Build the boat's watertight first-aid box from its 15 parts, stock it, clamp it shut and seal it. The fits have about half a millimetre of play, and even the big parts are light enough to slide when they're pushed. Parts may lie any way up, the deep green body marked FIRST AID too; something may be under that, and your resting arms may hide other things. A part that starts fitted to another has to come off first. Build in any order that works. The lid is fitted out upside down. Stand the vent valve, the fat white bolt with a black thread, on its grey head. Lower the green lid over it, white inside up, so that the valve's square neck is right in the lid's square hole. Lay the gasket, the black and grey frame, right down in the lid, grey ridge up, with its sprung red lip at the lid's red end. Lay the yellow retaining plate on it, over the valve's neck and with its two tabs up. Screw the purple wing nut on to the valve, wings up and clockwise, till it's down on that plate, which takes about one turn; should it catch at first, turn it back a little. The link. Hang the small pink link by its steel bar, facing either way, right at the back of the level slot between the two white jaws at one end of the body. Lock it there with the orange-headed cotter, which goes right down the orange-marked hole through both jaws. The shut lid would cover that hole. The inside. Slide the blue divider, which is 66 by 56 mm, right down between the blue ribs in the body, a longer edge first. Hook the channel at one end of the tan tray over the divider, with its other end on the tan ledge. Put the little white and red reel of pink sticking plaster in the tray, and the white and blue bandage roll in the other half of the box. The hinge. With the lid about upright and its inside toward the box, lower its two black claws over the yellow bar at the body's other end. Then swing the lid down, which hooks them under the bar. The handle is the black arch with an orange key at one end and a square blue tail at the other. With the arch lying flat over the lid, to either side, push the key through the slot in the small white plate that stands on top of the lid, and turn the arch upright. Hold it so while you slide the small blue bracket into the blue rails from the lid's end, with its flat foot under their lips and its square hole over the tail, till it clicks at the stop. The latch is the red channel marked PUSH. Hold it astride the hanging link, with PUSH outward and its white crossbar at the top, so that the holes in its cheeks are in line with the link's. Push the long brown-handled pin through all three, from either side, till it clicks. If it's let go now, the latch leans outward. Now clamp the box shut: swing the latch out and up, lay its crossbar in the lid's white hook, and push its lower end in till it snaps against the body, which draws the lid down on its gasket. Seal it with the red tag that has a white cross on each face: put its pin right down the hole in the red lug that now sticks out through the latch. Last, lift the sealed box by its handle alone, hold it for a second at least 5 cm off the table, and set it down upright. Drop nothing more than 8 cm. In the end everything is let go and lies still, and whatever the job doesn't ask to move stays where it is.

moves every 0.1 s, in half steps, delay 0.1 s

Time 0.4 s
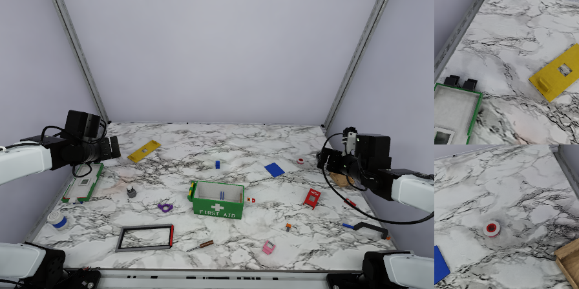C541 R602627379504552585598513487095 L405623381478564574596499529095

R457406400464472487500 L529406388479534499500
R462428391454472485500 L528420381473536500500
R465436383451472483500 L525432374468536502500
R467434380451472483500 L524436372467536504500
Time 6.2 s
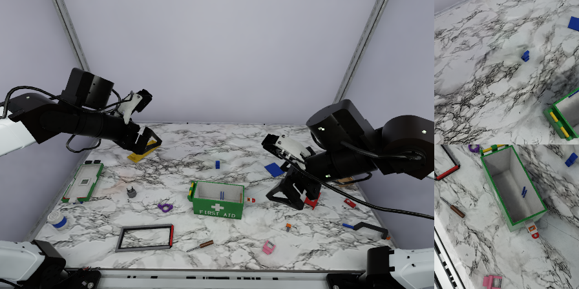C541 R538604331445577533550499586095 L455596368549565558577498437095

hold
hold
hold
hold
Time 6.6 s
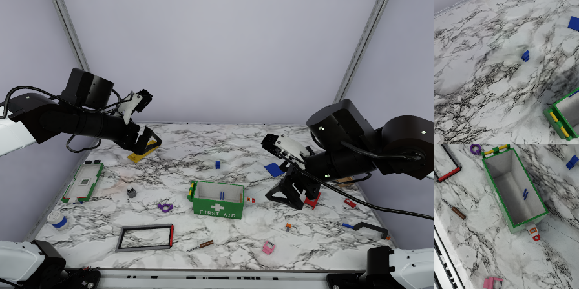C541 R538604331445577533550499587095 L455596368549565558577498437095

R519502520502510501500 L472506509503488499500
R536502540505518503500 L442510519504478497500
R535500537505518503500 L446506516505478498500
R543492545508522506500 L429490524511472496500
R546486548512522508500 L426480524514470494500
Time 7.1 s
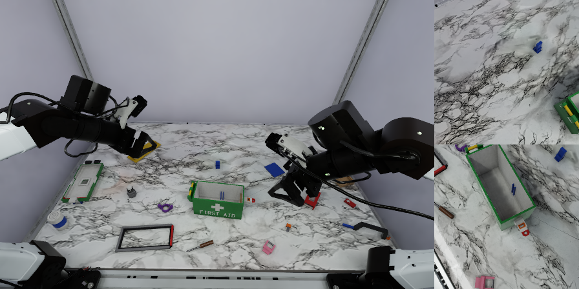C541 R542606335447577536555499583095 L449601370544568559581498442095

R556488560512528508500 L407486531514464494500
R561488567514530509500 L400490532514462494500
R559488566514530509500 L402490533514462494500
R557488565514530509500 L405492532516462494500
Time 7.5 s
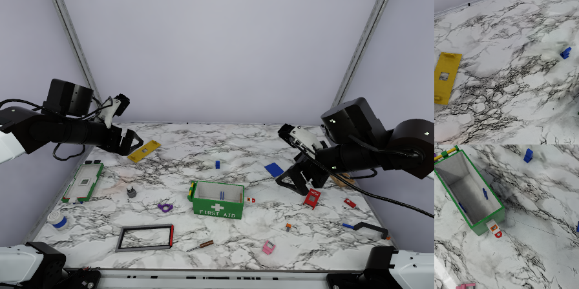C541 R550605344451574547567497574095 L437602373536565568589499454095

R557488565514530509500 L404490534516462494500
R557486565515530510500 L404490534516464494500
R556486563515528510500 L407486533516464494500
R557484565515530510500 L420486528516468494500
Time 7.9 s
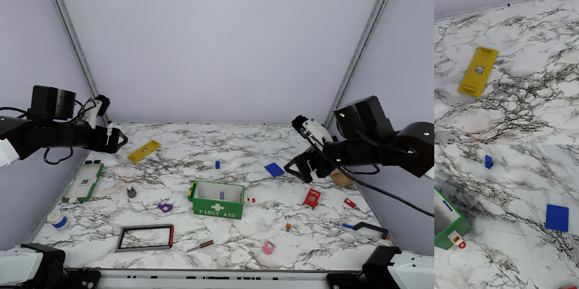C541 R560606354458570558579496562095 L422604377523562575596499471095

R560480569517530510500 L431484524516472494500
R554482564517528510500 L442482519515476496500
R556484564516530508500 L460478514512482497500
R557484567516530508500 L476476508512490497500
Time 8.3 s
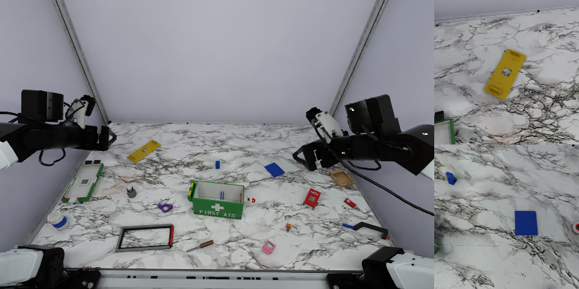C541 R569606363466566568588496548095 L412606380515559579599498483095

R557484567516530508500 L487478505510492498500
R558486568514532507500 L488480503510494498500
R551486560514528507500 L488480501507494499500
R546484553514526509500 L488480501507494499500
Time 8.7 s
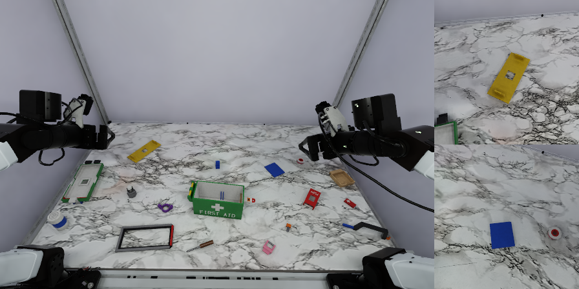C541 R577606372474561575593496536095 L411605381514558580599498484095

R543486545512524508500 L490482502507494499500
R535486534511520505500 L493486501505496498500
R530488530509518504500 L496492503
R527490526507518503500 L497498501
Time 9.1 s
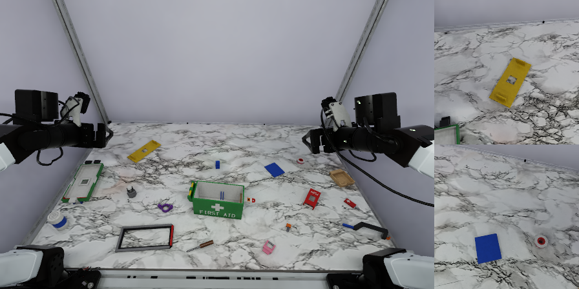C541 R582605378479557579596497527095 L410603380513555582599498486095

R528490525507518503500
R529492523507516503500
R530490521507516503500
R530492521505516504500
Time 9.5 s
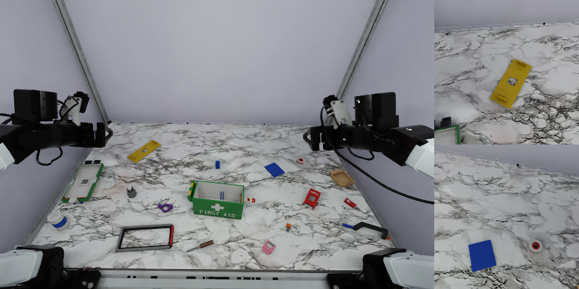C541 R584605381482556581597497524095 L410603381513555582599498486095

R526492519505514504500
R520492514505512503500
R517488510505510503500
R514488509505508503500
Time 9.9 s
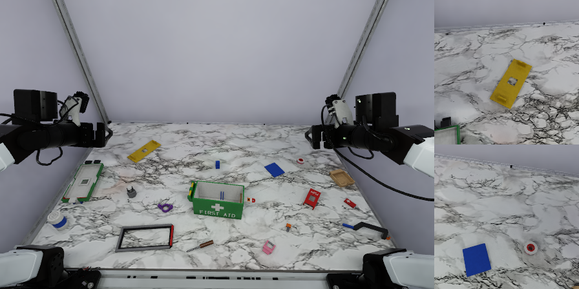C541 R586605383484555582598498521095 L410603381513555582599498486095

R513490506504508502500
R513490506504508502500
R513492504504508502500
R513492504502508501500
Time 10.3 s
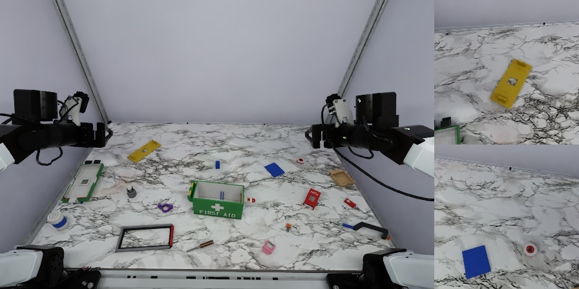C541 R586605383485555582598498520095 L410603381513555582599498486095

R509494504502506501500
R505494503
R502494501
R500494500
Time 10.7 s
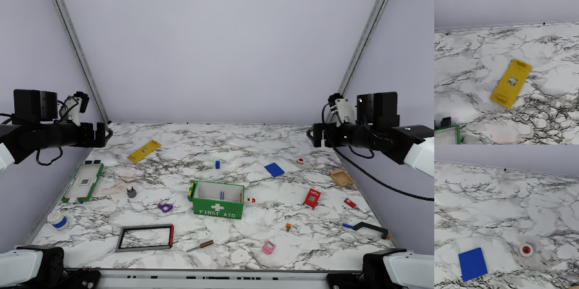C541 R587604383487554583599498517095 L410603381513555582599498486095

R500494500
R499496502
R499494502
R497496501
R497496501
R500496500
R500496500
R500496500
R472494498500490500500 L528502489497508501500
R447492495500480500500 L554504479493516501500
R424492492500472500500 L579506465490526502500
R412494489498468499500 L590508452488532503500
R410496488498466499500 L585502448488530501500
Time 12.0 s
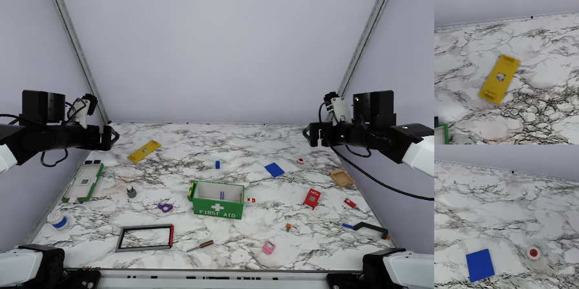C541 R580603383481554582597498524095 L419605378520559578597498476095

R410496488496466498500 L581496441490530502500
R411498486496464498500 L579490436492530503500
R409498485496464498500 L573490435492530503500
R410500484496464498500 L567492430491530505500
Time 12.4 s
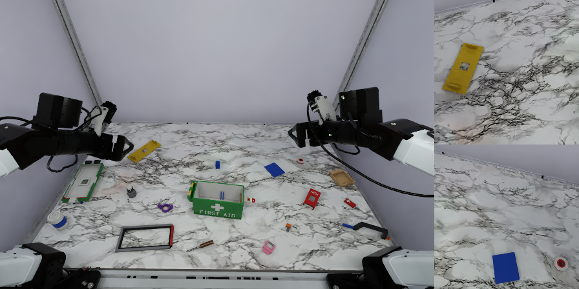C541 R570602383470554579593498536095 L431606371531563571592499461095

R411500482497464496500 L564494426489530504500
R416498482497464496500 L560496427489530504500
R425498482496468498500 L556496420491530505500
R434498484496472498500 L551498418490530506500
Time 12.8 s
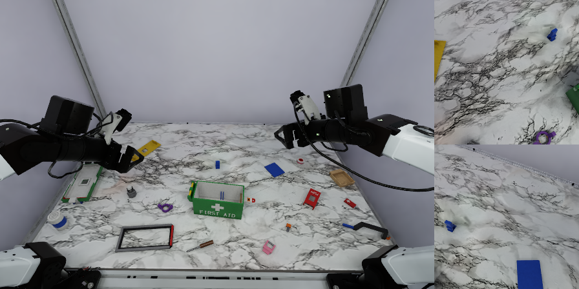C541 R558602382460555573587498549095 L442607362541567562584499446095

R444500482496476498500 L546496418490530506500
R459504483496480498500 L539496414490530506500
R474506485496486498500 L533496412490530506500
R485506486497490496500 L527498415490528506500
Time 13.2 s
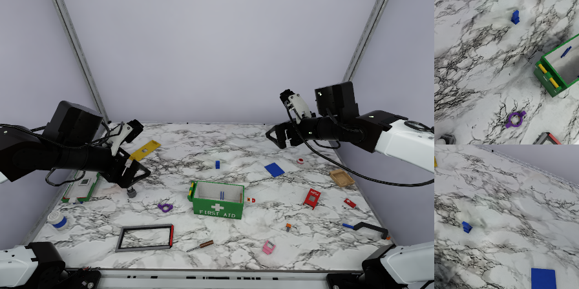C541 R551601381454555570583498556095 L450608350548571551574499433095

R486504487497490496500 L521496419492526507500
R486504487497490496500 L514496429492524507500
R486504487496490498500 L510496434494522508500
R488506488496492498500 L504494444495518506500
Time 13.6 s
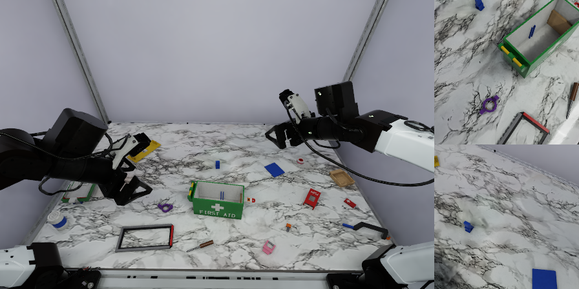C541 R551601381453555569582498557095 L455609339552575541563499422095

R493508492496494498500 L504494455496514505500
R496506494 L500494462496510503500
L498492468496508503500
L497490470497508501500
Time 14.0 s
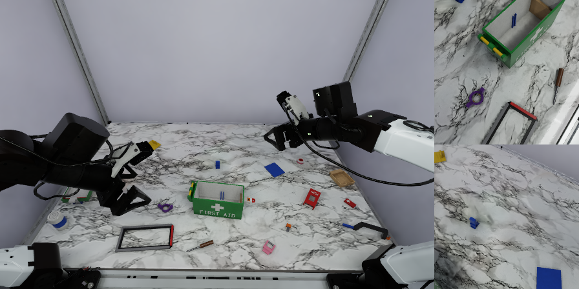C541 R549602380451556567580498560095 L457610334553577535557499418095

L499490471499508502500
L499490471499508502500
L499490471499508502500
L498490477497506501500
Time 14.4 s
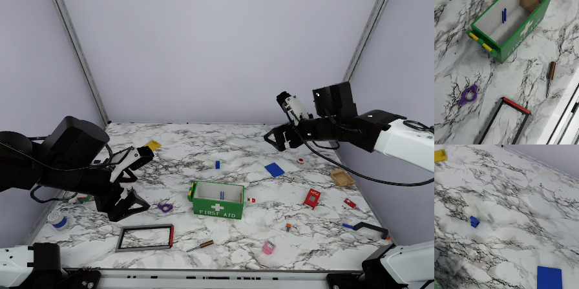C541 R549602379451557566580498560095 L457610330553578533553499415095

L494488484
L494488488
L496488489
L496488489
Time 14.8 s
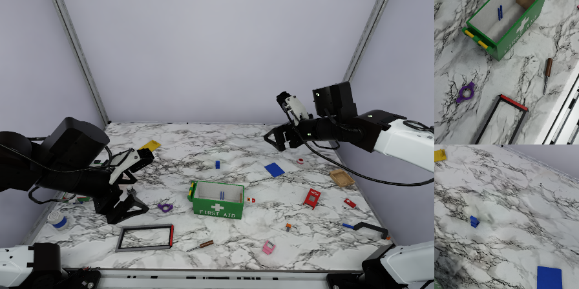C541 R549602379451557566580498560095 L457610329553579532552499415095

L497488488
L498490490
L497496492
hold
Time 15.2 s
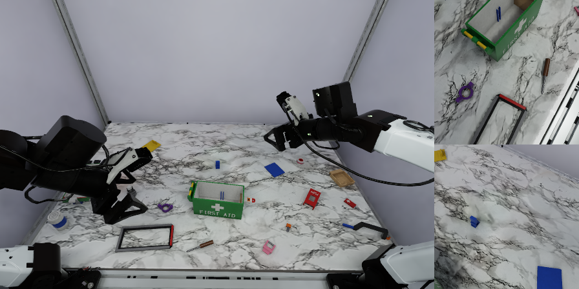C541 R549602379451557566580498560095 L457608328554578531551499414095

hold
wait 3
L493516519500494500500
L484530539501488498500
L471548555501482498500
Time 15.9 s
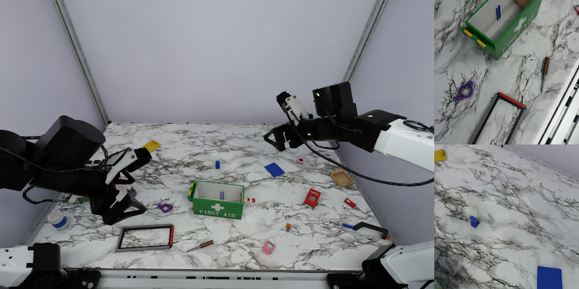C541 R549602379451557566580498560095 L456609329553578532553498415095

L463564562501480498500
L469560556503486499500
L470558552504488497500
L470556554504490495500
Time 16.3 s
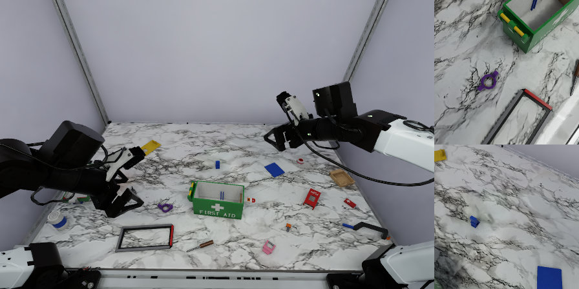C541 R549602379451557566580498560095 L449617337547579538564498424095

L467556551505490494500
L461556548507490495500
L459558545507490495500
L460556543509490495500
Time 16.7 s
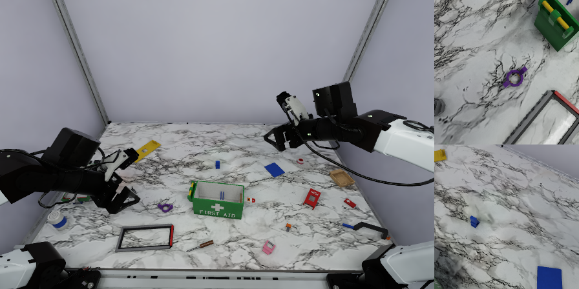C541 R549602379451557566580498560095 L441626344544579543573497431095

L455558538509490495500
L452558535509490495500
L451556532510490494500
L452552526511490496500
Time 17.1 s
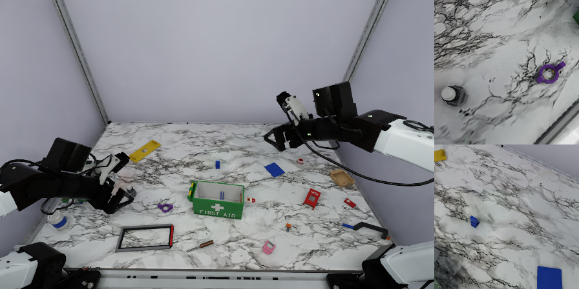C541 R549602379451557566580498560095 L431635349539578548580497440095

L459546520511492496500
L466540515511494496500
L473534514509496495500
L481530511508500497500
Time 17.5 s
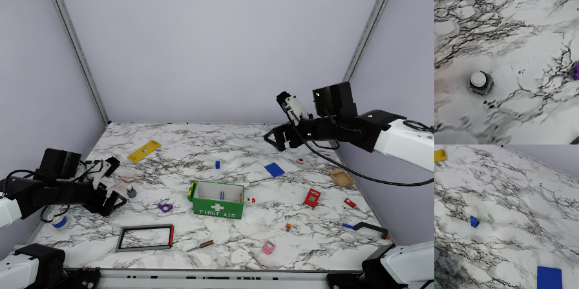C541 R549602379451557566580498560095 L423642352535577554585498448095

L485526508505502498500
L488524506505502498500
L488524501
L489526499504502497500
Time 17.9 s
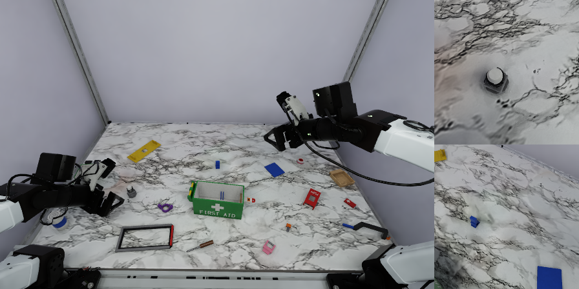C541 R549602379451557566580498560095 L420644353534575557587499450095

L489526499503500499500
L491524500
L494522499503502499500
L496518500
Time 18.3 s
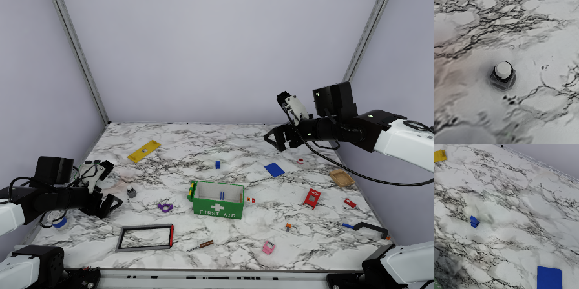C541 R549602379451556566580498560095 L418646353533575558588499452095

L499516497
L502514496
L502514496
L502514496
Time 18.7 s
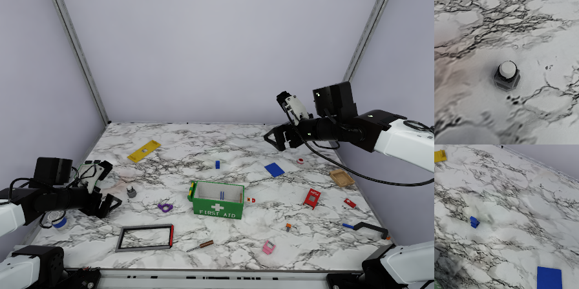C541 R549602379451556567580498560095 L417646354532575558588499452095

L502514496
L502512496
L503506499
L502502501
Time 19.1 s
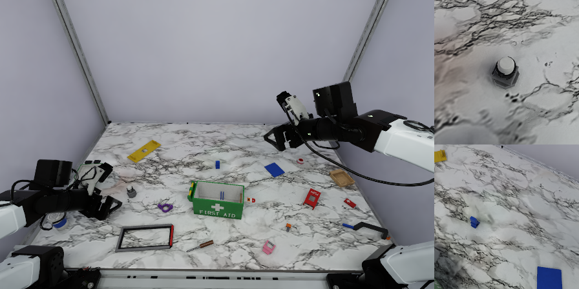C541 R549602379451556567580498560095 L417648353533574558587499451095

hold
hold
L499504497
L499504497
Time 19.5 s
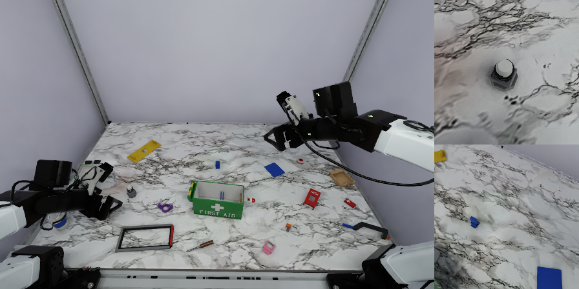C541 R549602379451556567580498560095 L418648353534574558587499451095

hold
hold
hold
L479488508496490500500
L457474515493480501500
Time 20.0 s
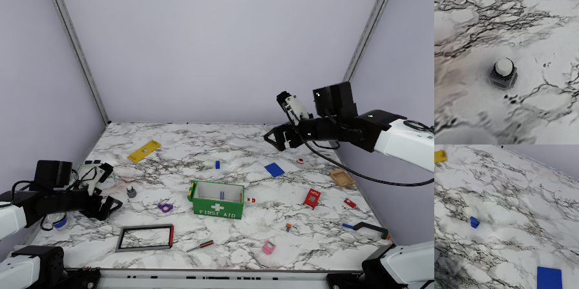C541 R549602379451556567580498560095 L417648353534574558587499451095

L434466526488470501500
L424458534488466503500
L438468528489472504500
L435482524487472505500
